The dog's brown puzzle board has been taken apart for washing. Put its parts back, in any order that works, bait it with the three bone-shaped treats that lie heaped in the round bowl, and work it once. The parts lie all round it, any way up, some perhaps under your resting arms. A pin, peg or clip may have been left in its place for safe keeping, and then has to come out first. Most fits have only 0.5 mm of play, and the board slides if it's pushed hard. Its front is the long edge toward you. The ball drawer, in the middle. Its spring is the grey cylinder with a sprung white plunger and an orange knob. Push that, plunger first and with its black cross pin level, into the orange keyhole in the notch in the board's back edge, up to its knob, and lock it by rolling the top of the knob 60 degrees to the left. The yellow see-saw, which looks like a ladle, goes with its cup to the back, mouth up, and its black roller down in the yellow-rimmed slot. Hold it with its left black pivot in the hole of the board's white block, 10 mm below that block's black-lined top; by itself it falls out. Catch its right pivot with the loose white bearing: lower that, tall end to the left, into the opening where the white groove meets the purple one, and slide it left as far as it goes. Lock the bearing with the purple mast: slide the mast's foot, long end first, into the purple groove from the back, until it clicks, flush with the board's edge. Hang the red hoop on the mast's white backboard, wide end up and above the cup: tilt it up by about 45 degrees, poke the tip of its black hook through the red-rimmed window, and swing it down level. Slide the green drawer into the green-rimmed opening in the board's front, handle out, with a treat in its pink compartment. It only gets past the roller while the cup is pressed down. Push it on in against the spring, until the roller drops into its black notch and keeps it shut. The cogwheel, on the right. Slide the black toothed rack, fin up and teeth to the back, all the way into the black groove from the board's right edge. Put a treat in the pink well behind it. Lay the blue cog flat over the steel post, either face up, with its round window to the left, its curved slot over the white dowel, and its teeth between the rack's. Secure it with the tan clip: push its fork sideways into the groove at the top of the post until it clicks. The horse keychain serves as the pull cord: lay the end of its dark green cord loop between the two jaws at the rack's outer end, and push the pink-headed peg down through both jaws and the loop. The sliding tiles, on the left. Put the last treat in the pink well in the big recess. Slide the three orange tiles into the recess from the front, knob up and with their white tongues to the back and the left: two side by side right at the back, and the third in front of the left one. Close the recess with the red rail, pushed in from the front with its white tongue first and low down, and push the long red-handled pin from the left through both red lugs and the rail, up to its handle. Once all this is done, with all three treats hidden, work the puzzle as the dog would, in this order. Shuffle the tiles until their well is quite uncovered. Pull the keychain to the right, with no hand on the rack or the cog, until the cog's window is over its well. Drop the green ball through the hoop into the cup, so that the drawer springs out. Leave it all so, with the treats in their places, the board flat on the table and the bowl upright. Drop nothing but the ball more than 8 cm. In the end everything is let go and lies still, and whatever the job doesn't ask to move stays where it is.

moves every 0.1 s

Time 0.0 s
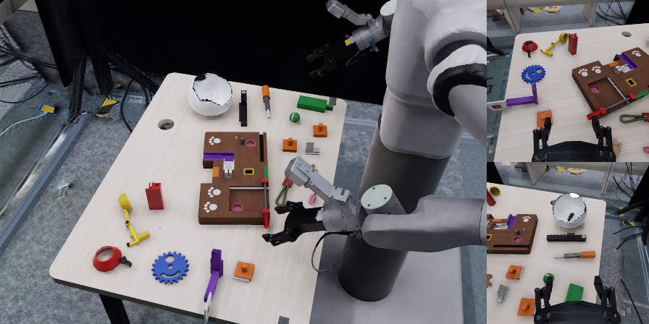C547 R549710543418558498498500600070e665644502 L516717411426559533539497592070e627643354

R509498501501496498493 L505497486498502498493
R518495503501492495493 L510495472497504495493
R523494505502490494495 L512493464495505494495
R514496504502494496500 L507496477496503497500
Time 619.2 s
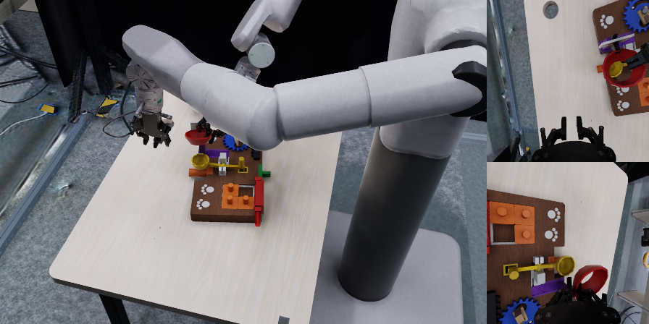C547 R478716473453585476413451499006e547614542 L447703459487597519595518474017e507620390

R500507496519499500495
R500507497517499500495
R500506497513499499495
R500506498511499499495
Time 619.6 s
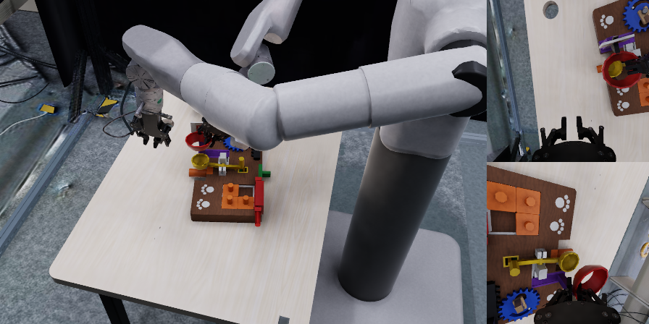C547 R478718473454589495412454489006e541613531 L447703459487597519595518474017e507620390

R500504498508499500495
R500503498507499500495e496506488
R500504500508499500495e496506487
R500505498507500500495
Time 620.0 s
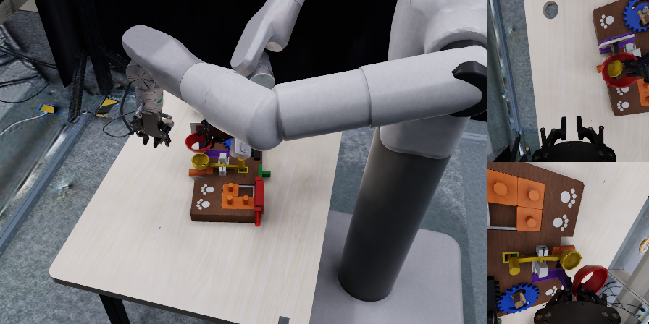C547 R478720474454589504412455483006e539613526 L447703459487597519595518474017e507620390

R500504498504500500495
R501502498
R501501500
R501501499
R501501499
R501501499
R501501499
R501501499
R501501499
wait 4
R500500500500500500514
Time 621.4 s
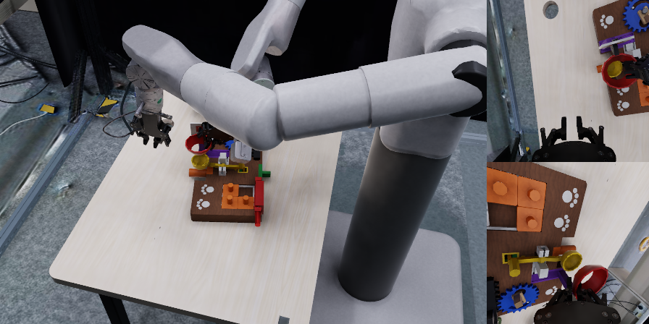C547 R478720473454589506412456482007e538614524 L447703459487597519595518474017e507620390

R500500500500500500514
R500500500500500500512
hold
hold
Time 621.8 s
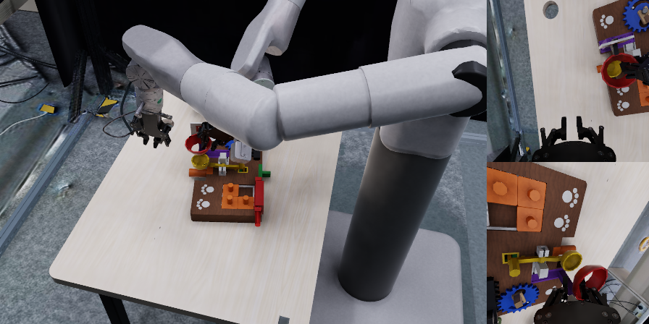C547 R478720473454589506412456482019e538614524 L447703459487597519595518474017e507620390

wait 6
R504491500 L514505495498500499495
R508483499 L527509489497500499495
R509476499 L534513486497500498500
R505482501 L523510490
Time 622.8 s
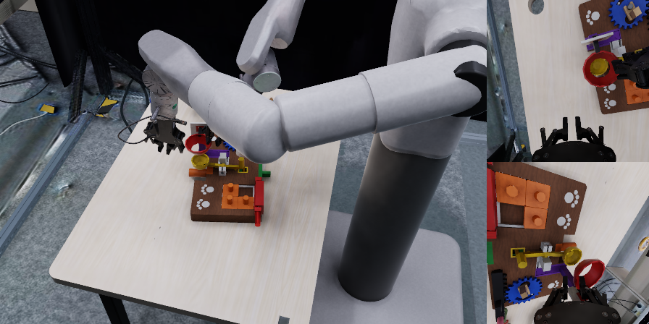C547 R482715473454589506412456481019e539611527 L456706456488598516595516474013e507620383

R507487507497505501500 L523510491498500498500
R511488514495509500500 L528513489497500498500
R516489517493510500500 L534517486497500497500
R511492512495507500500 L523512491498500498500
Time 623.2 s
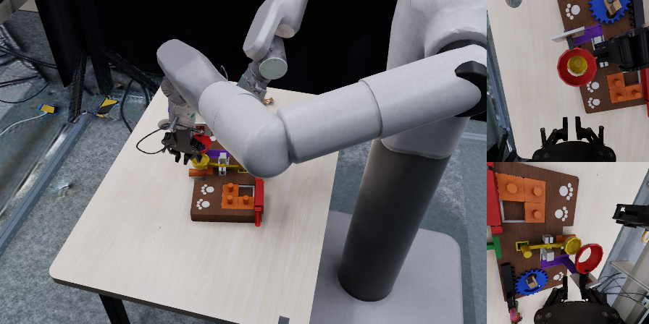C547 R486710477454588506411454493019e542611535 L466710451490599512596513473013e509622378

R512496513495507499500 L522512491498500498494
R512495515494509500500 L526516490498499498494
R514496520493511500500 L533521487497499497500
R511498513495508499500e511501516 L523515491498500497500
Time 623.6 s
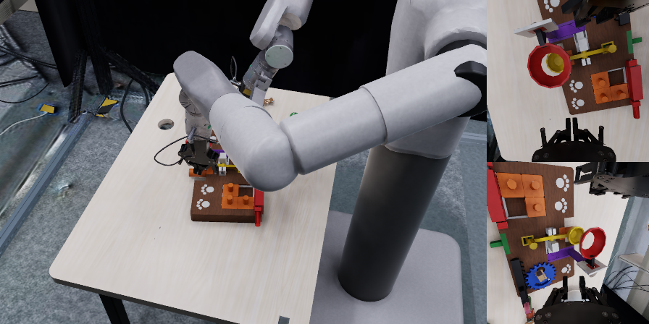C547 R489708482454589504412454505019e547614543 L474715448492599509596510474003e510624374

R511499513495508499500e510499515 L522515492498500498496
R510495515495509501500 L524519490498500498500
R513495520494511501500 L532524488497500497500
R511498513495507500500 L521516491498499498500
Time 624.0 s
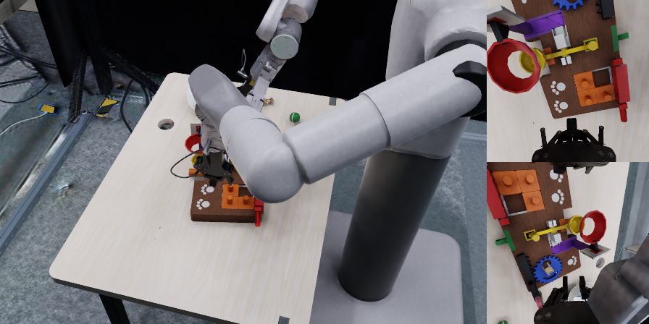C547 R494707487454589504413454519019e553616550 L483722444495600506596507474000e512628372

R511499514495507499500e514499515 L522516491498500498500
R512497515494510500500e516498517 L525519489498499498500
R513495520494511500500 L531523487497500497500
R509497513495507500500 L522516492498500498500
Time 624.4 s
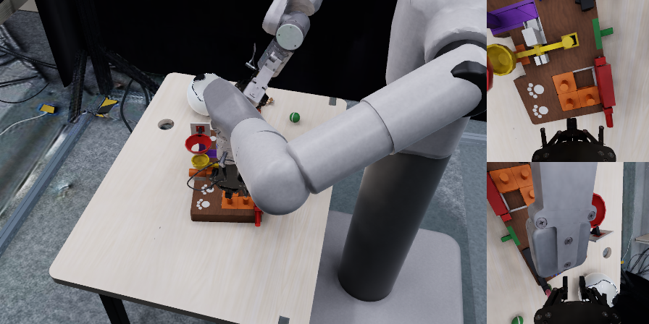C547 R499706493455589502416457534019e561616556 L493730440497600503597503474000e514632370

R509498514495507500500 L519518493498500498500
R512498515494510500500 L521523491498499498500
R515499519493512500500e522496516 L526529489497499498500
R511500513495507500500e512491510 L519520493
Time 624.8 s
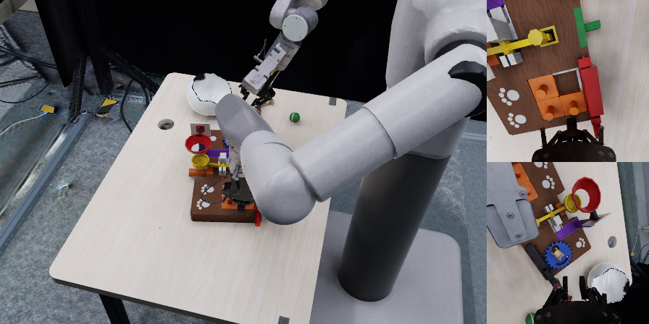C547 R503706498455589500421460547019e567617561 L500737437499600500597501475000e516636369

R511498520495509501500 L510509497
R515496525492514501500
R523500531490518500500
R523501531490518500500
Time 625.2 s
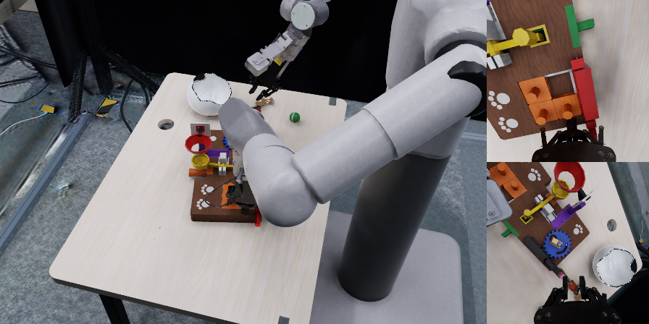C547 R510705507454589499433466566019e580615568 L502739436500600499597500475000e517638369

R524502531490518500500
R523503531490517500500
R524504531490517500500
R524505532490518500500
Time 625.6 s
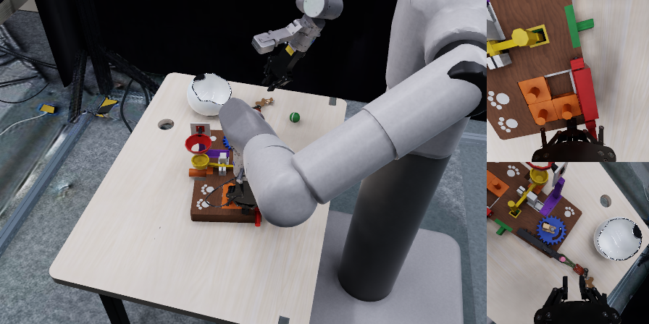C547 R519707518452588496451477584019e597613573 L502739436500600499597500475000e517638369

R524506532490518499500
R524507532490518499500
R522507529491516500500
R521507525493514500500
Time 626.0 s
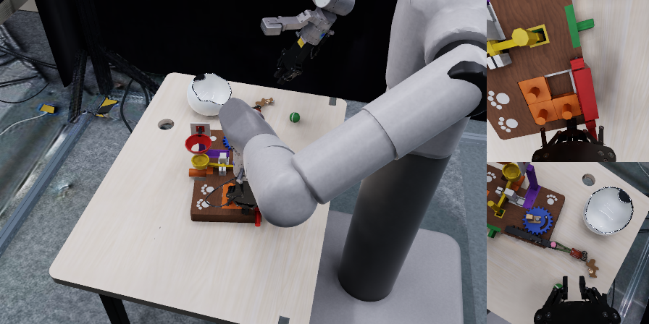C547 R527709529451587495471489595019e610609574 L502739436500600499597500475000e517638369

R517506521494511499500
R510504513497506499500 Le497495501
R507502512498506500500 Le497495502
R507502510497506500500
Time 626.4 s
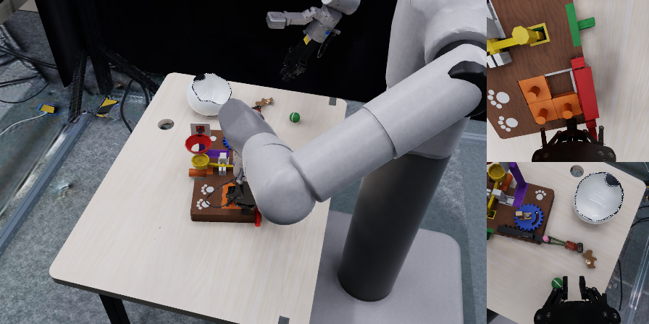C547 R530710533451587495480494598019e615606574 L502740436499600499597501475000e516637369

R509503511497506500500
R507502509498505500500
R506502508498504500500
R504501506498503500500
